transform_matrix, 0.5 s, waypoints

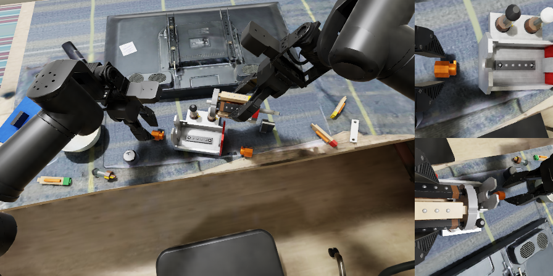R 483 -98 156, 4 52 -85, 92 -34 -17, 70. L 504 151 52, -7 -22 -97, -94 33 0, 38. Camera 184 30 691, 38 -7 -92, -17 -98 0
right matrix: 0.381 0.924 0.038 0.483 0.780 -0.343 0.523 -0.098 0.496 -0.170 -0.851 0.156; gripper: 0.070
left matrix: -0.320 -0.945 -0.072 0.504 -0.918 0.328 -0.222 0.151 0.233 -0.004 -0.972 0.052; gripper: 0.038

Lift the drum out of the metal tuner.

right matrix: 0.506 0.861 -0.051 0.506 0.716 -0.387 0.581 -0.203 0.481 -0.331 -0.812 0.152; gripper: 0.030
left matrix: -0.314 -0.945 -0.089 0.500 -0.907 0.327 -0.265 0.137 0.280 -0.003 -0.960 0.112; gripper: 0.033
